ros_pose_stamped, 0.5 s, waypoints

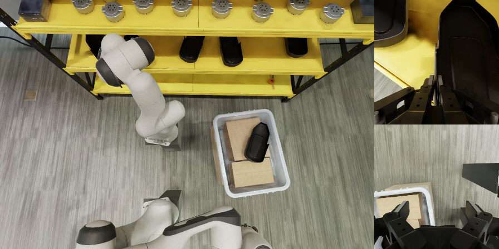R 338 -252 711, 0 -2 -100, -100 0 0, 85. L -243 749 500, -18 44 -88, 85 52 9, 5. Camera 125 4 1648, 0 23 -97, 100 -2 0
right_pose: {position: {x: 0.3379, y: -0.2516, z: 0.7111}, orientation: {x: 0.707, y: -0.707, z: 0.009, w: 0.006}}
right_gripper: {position: 0.0849}
left_pose: {position: {x: -0.2429, y: 0.7493, z: 0.5004}, orientation: {x: -0.462, y: -0.853, z: -0.156, w: 0.189}}
left_gripper: {position: 0.0052}

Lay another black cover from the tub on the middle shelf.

left_pose: {position: {x: -0.2861, y: 0.7636, z: 0.4774}, orientation: {x: -0.536, y: -0.804, z: -0.144, w: 0.213}}
left_gripper: {position: 0.0000}
